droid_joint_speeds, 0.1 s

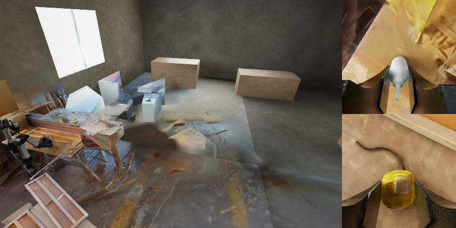R joints 25 94 28 35 -22 -12, 317 -21 32, 56 68 -47, 76 -64 -1, 51. L joints 72 113 75 -18 8 14, 154 664 36, 31 49 -82, 83 -56 -2, 27. Camera -186 -2428 1556, 71 50 -50, 58 -82 0

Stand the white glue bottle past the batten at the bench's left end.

[0.02, -0.02, 0.00, -0.01, 0.02, 0.01, 0.59, 0.00, 0.01, 0.01, -0.01, 0.00, 0.00, 0.86]
